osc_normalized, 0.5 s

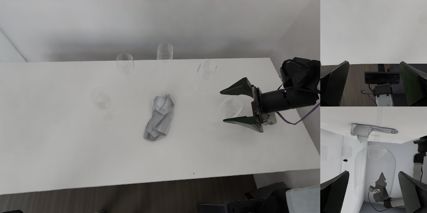R 286 -231 114, 14 74 -66, -99 12 -8, 87. L 273 357 299, 45 0 -89, 0 -100 0, 87. Camera 51 0 563, 48 -7 -88, -7 -100 4

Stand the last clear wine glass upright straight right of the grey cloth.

[-0.127, -0.042, 0.185, 0.012, 0.129, 0.040, -0.99, 0.000, 0.000, 0.000, 0.000, 0.000, 0.000, -1.00]
